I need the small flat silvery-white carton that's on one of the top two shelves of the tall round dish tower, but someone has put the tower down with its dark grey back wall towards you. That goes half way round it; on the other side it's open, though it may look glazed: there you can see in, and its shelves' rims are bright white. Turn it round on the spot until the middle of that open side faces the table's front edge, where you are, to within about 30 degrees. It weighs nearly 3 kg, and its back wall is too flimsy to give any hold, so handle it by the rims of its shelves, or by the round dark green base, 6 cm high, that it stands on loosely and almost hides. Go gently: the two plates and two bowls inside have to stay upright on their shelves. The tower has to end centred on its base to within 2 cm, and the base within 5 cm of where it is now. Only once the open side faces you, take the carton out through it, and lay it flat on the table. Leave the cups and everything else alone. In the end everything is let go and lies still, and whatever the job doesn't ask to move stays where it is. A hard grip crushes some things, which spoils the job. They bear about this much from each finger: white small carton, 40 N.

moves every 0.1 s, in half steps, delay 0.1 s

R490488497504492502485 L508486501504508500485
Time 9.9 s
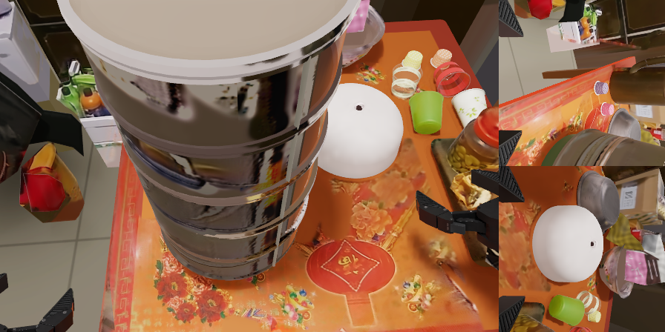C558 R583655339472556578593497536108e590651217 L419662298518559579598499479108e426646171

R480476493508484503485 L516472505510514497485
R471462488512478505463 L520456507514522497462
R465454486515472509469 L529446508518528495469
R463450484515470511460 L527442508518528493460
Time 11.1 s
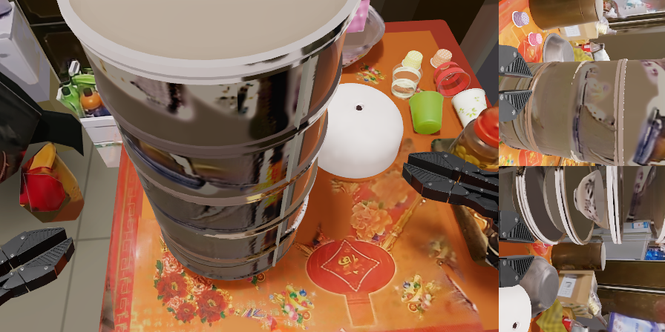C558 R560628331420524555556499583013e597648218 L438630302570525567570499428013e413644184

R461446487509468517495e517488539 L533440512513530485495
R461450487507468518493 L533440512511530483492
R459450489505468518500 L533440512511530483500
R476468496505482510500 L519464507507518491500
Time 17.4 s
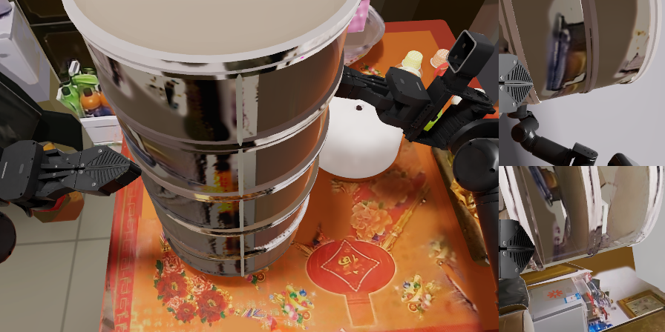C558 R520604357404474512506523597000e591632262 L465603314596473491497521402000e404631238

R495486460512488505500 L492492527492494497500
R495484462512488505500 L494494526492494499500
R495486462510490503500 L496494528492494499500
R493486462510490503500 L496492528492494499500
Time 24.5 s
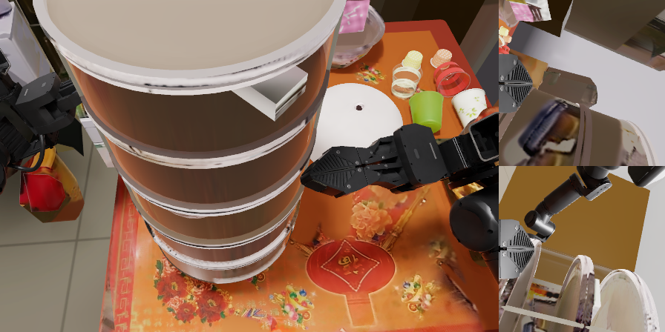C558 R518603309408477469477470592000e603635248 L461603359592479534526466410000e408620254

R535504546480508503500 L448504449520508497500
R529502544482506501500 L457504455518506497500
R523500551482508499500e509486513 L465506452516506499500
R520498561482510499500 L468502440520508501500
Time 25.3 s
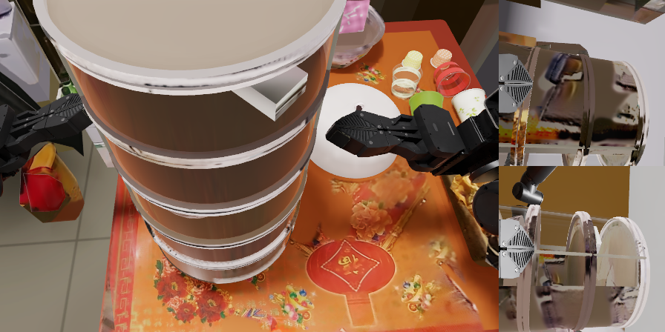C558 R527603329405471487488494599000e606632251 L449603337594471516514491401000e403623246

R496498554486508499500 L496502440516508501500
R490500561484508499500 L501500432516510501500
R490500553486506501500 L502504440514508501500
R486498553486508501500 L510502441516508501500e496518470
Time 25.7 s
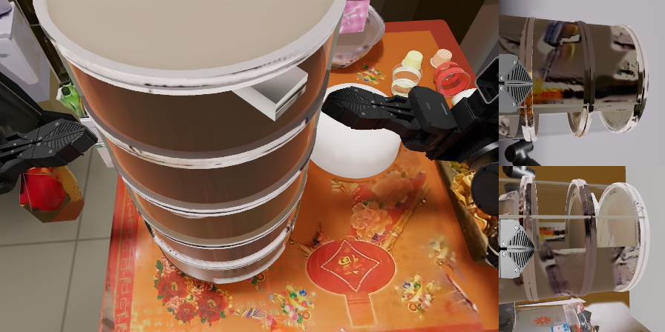C558 R526603341404472496495505600000e603630256 L449603325596471506507503400000e399625239

R478500556482508499500 L519502433518510501500
R479500546484506499500 L518500443516508501500
R473498538486506499500 L525502452516508503500
R465500538484506499500 L531502454518508503500
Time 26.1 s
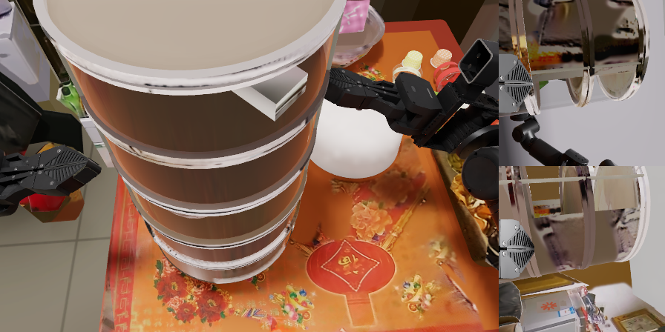C558 R522603351404472505501516599000e600628261 L453603313596472496501515401000e399628234

R463498523486502499500 L534502468514506503500
R466498508490502499500 L533502482510504501500
R476498496 L524500498506502502500
R481500485 L519502507
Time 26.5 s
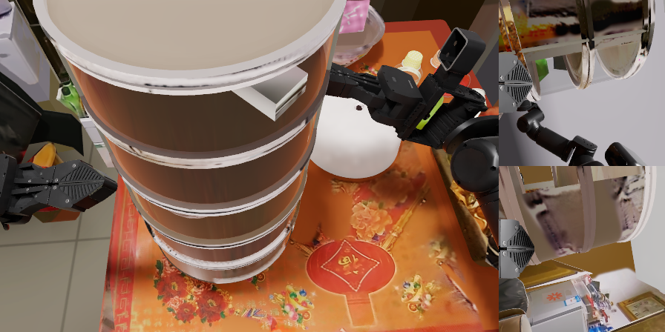C558 R515603356404474511505524597000e597628263 L460603307596474490496524403000e400630233

R485500487e489512493 L511498511
R487496487e490510495 L509496511
R485492485 L509496509
R483490481 L511494511e494490506
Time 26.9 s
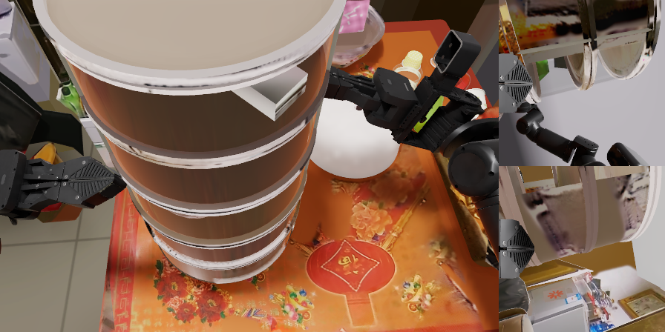C558 R515603356404475513507525597000e596629262 L461603308596475489495524403000e401630234

R487490479502494502500 L509496513e494490506
R490490477504492502500 L505498516496496498500
R492490474506490504500 L503498520494494498500
R496490472506488504500 L504500524494494498500
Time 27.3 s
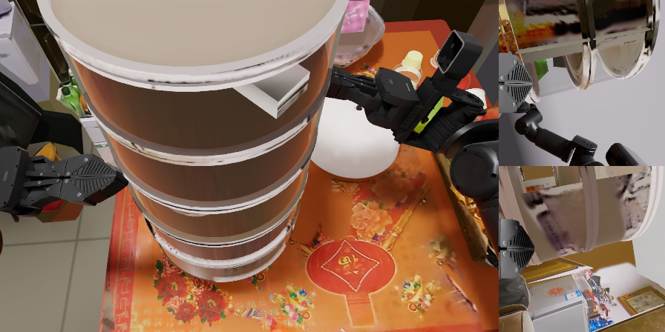C558 R515603356404475514508524597000e597629261 L462602309596474489495524403000e400629235

R500490470508488505500 L504498528494494498500
R502490468508488505500 L506498530492494497500
R504490468508488505500 L506498530492494497500
R504490468510488503500 L506498532492494497500
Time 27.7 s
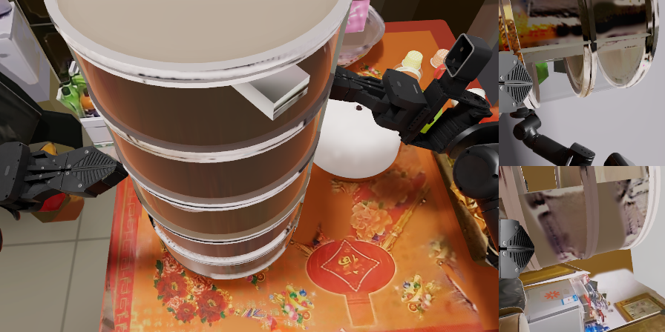C558 R519603355404473511506521598000e597629261 L461602313596473492498519402000e401628236

R502490470510488503500 L508496530494496498500
R498490470508490503500 L508496528494496498500
R494490472506490504500 L510496523496496498500
R494490472506490504500 L509498519496496498500
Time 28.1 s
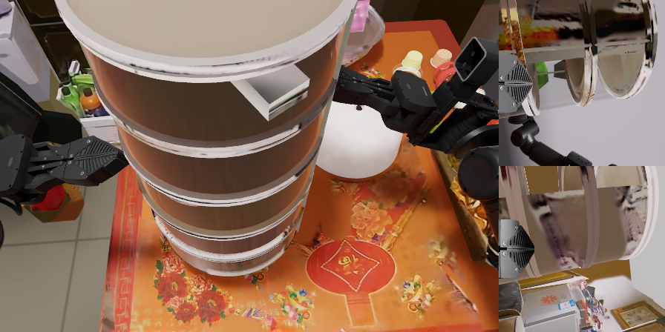C558 R522603353404472508504516599000e598629260 L461602317596472496500515401000e401628238

R494490472506490502500 L511498519
R494490472506490502500 L511496519496496498500
R492490472506490502500 L511496517e499492508
R488490475504490504500 L511498511
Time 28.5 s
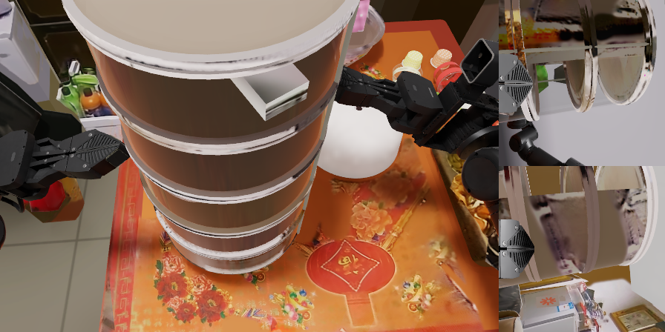C558 R524603352404472507503514599000e599629260 L461602320596471498502512401000e402628239

R484490477504490504500 L510498505
R483490479504492502500 L510496503
R481490479502492502500 L510498501
R481490479502492502500 L510498501
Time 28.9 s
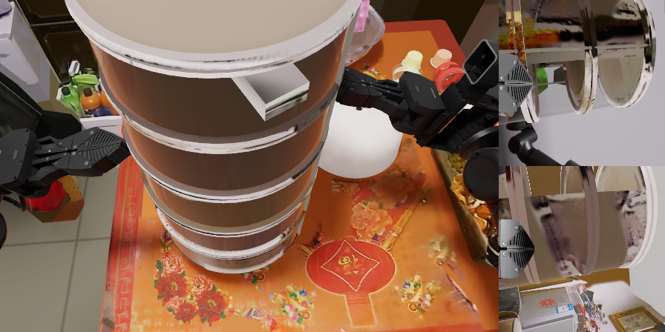C558 R524603351404472506502513599000e599629260 L461602321596471499502512401000e401627240

R481490479502492502500 L510496501
R481490479502492502500 L510496501
R481490479502492502500 L510496501
R481490479502492502500 L510496501
R481490479502492502500 L510496501
R481490479502492502500 L510498501
R483490479502492502500 L510496501
R483490479502492502500 L510496501
R487494481502492502500 L504500500
R493498484502492502500 L498504498
R505498490502496502500 L485504493
R516500497500502502500 L475504488
R534500502496510500500 L483488481496490506523
R549500507494516498500 L498470474495482510523
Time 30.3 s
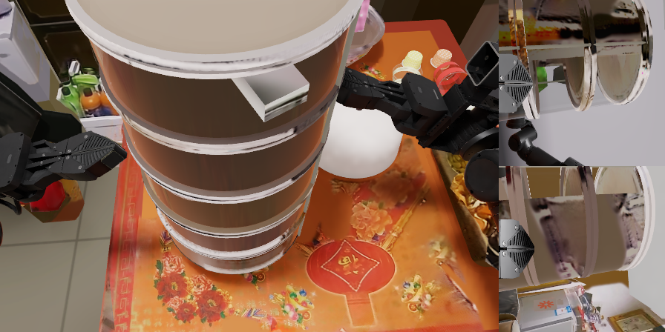C558 R526603351405471506503513599000e600629259 L459602319596471500504511401001e399626237

R562502496494516496514 L511460461497480514540
R569504483494516496509 L517460459495478514535
R553506482496512498507 L514470467497484512525
R550506473498506498540 L518472469495484512534
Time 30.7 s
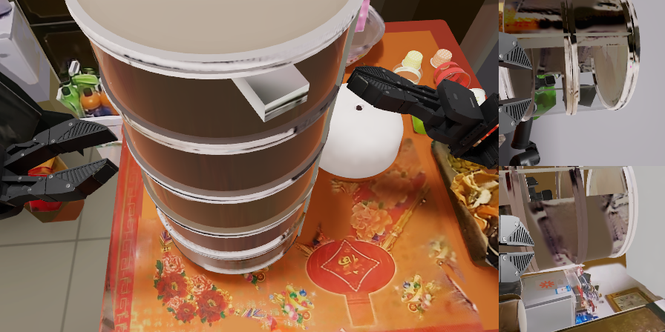C558 R538602350406473519514516598008e609630250 L461594314597479516518509402042e387618222

R556504464498504498540 L520462471493478513526
R550504471498504498540e523504460 L518468471497486510518
R538506471498502500540e514506467 L526468470493484513524e465394452
R536502467500500500540 L527464478491478511519
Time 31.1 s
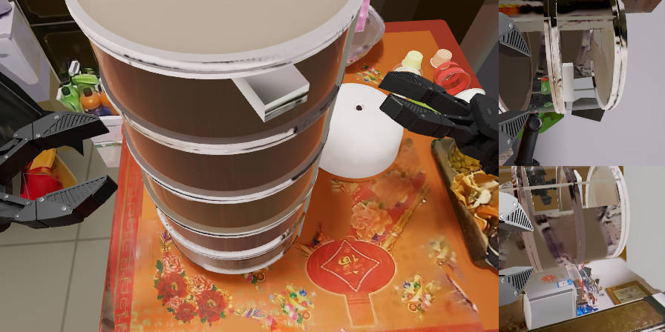C558 R547603344406474522518517597052e614630243 L464587309594487530531506405072e379606212

R525504478500500500540 L530470474495486512514
R510502493500500500536 L529470478491482511517e511546455
R500502498500500500524 L529450478493474511513
R500500498500498500512 L523456478499484508510
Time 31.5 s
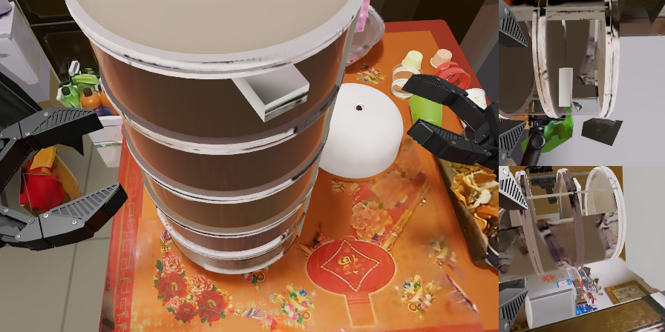C558 R551603341406474523518517597099e616630239 L470582306589497545545502411093e378601203

L523466482499488508510
L522472493494484506507
L523468488496486506505
L517474491496490506500
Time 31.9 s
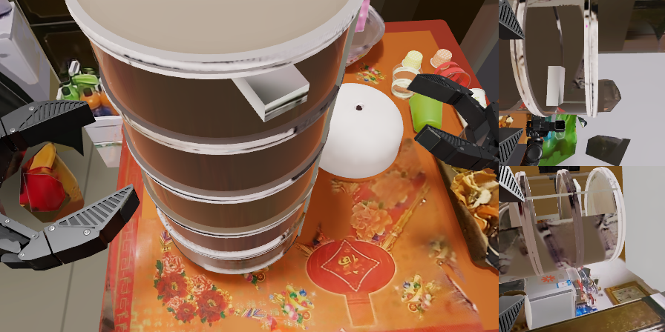C558 R551603341406474522518517597108e616630239 L474575304584503555555500416105e378602201

L512482493498494506500
L510486497500494504500
L510488497500494502500
L510488497498496502500
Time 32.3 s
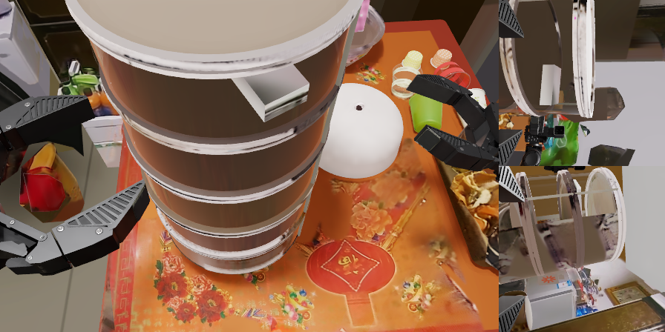C558 R551603341406474522518517597108e616630239 L477572303580507559559500420107e377600202

L508488497498496504500
L508488499500494504500
L508488497500494502500
L508490497498496502500
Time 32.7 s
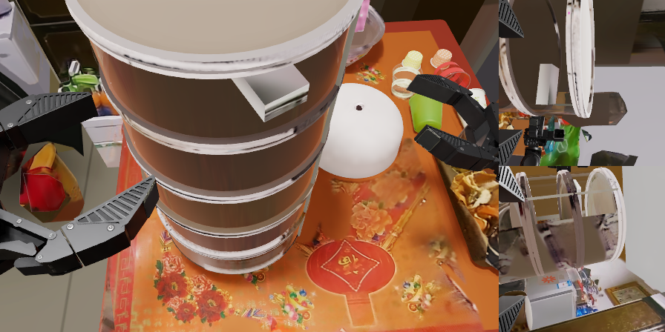C558 R551603341406474522518517597108e616630239 L479570302578509562562499422107e377597203

L504494500
hold
hold
hold
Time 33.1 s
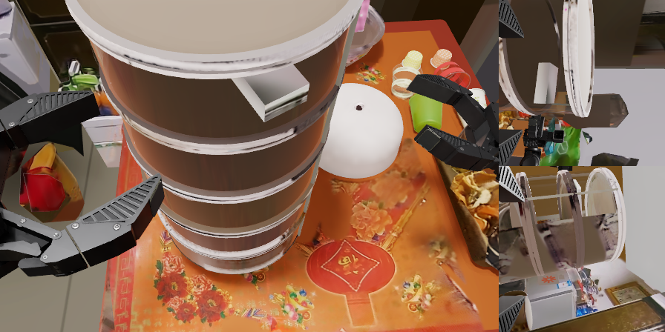C558 R551603341406474522518517597108e616630239 L479569302577510563563499423107e376593204

L511498511502502502500
L521498521500506502500
L534504532498510500500
L543504539498512500500
L547512543496510502500
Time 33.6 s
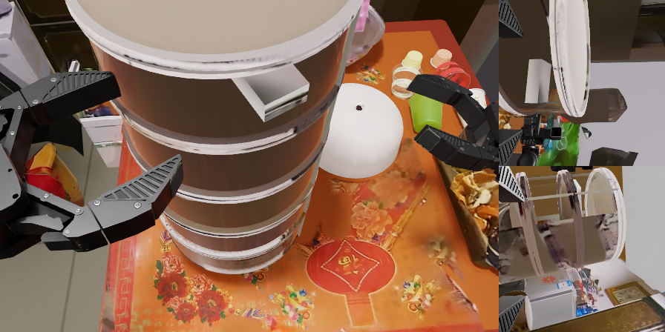C558 R551603341406474522518517597108e616630239 L485567306580509559559501419107e376583209

L545512543496510502500
L547512541496508502500
L545512541496506502500
L528510524
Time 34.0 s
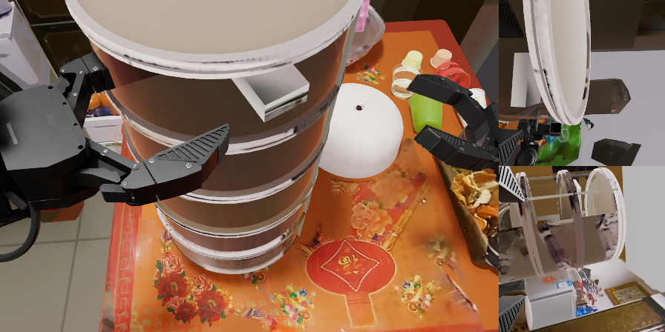C558 R551603341406474522518517597108e616630239 L495569315584511553554500416107e379564220

L523508520500504502500
L530504522
L532506522498504502500
L517504515
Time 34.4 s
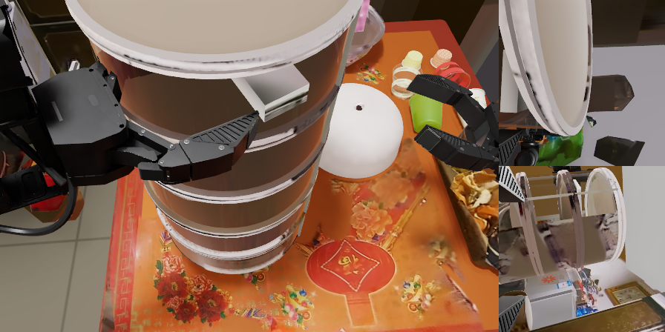C558 R551603341406474522518517597108e616630239 L501570319585513551551500414107e384557228

L515502511
L515500509
L515502509
L513502509
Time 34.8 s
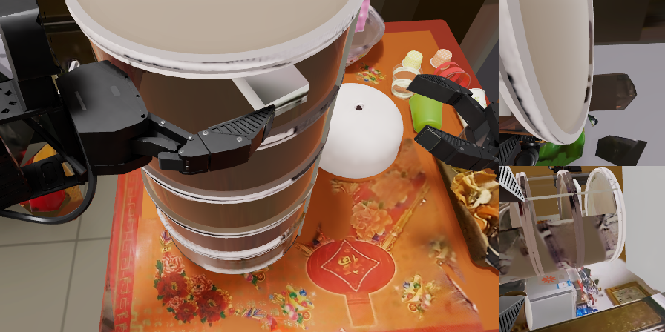C558 R551603341406474522518517597108e616630239 L504571321585513550551500414107e386554232

L511502509
L511500509
L511500509
L511502507498500502500
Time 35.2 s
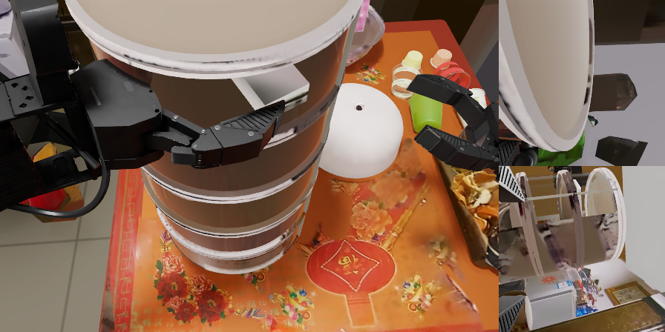C558 R551603341406474522518517597108e616630239 L507571323585513550551500414107e388552234

L504502504
L502498502500500500492
L500498502502500500492
L500498502502500500484
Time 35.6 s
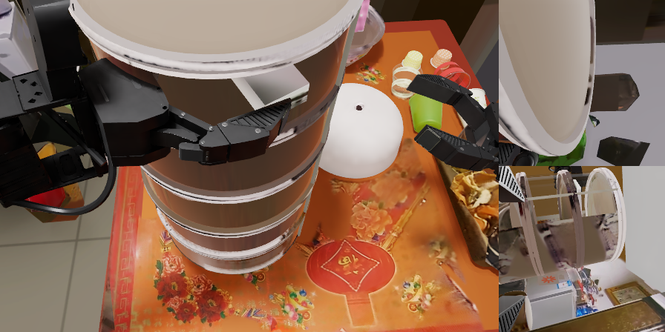C558 R551603341406474522518517597108e616630239 L508571323585514550551500414104e389551235

L500498502500500500484
L500500502500500500484
L500500500500500500484
L500500498500500500486
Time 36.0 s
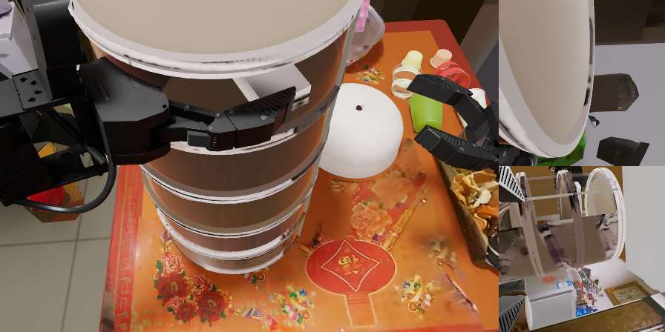C558 R551603341406474522518517597108e616630239 L508571324585514550551500414085e389551235

L500500500500500500490
L500500500500500500491
L500500500500500500492
L500500500500500500492
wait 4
L492494495
L483488491
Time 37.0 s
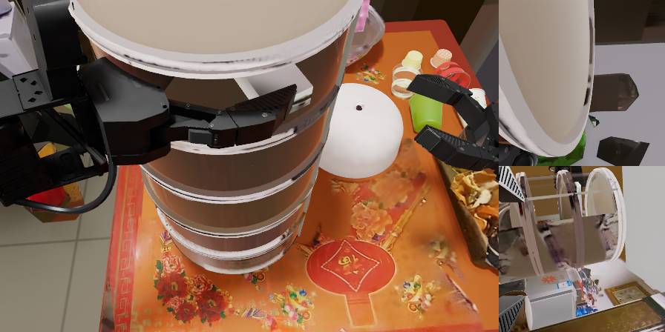C558 R551603341406474522518517597108e616630239 L507571323585514550551500414082e389552235

L469484482
L456488475
L446490468
L439492464
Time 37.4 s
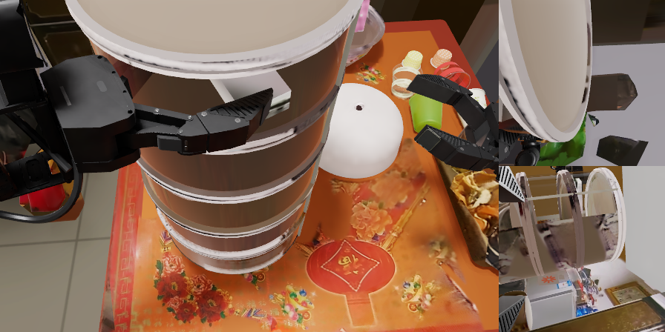C558 R551603341406474522518517597108e616630239 L500569319585515550551500414082e384555228

L456494473
L456494473500498498490
L448498465
L437494462502496498490
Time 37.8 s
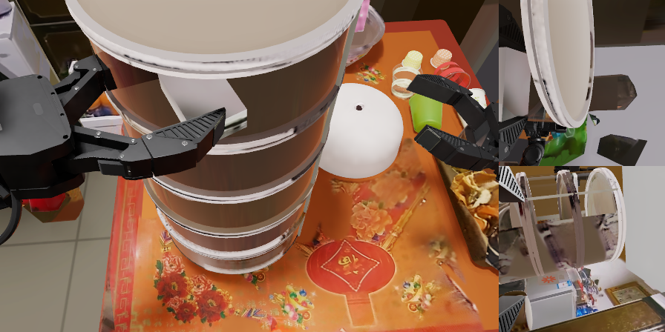C558 R551603341406474522518517597108e616630239 L490568313585515551551500414082e378566217

L462492476
L466492474
L452498465500498500490
L437492462
